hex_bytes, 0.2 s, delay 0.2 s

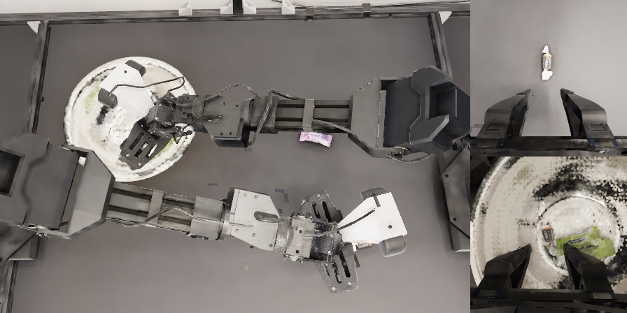R -203 744 287, -58 81 11, 45 21 87, 43. L 169 725 92, 48 87 8, 24 -5 -97, 39. Camera 787, -2 95 32, 100 2 0

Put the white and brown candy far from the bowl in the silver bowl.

7E780C79F7FB7C97EC46180080080080080080059D
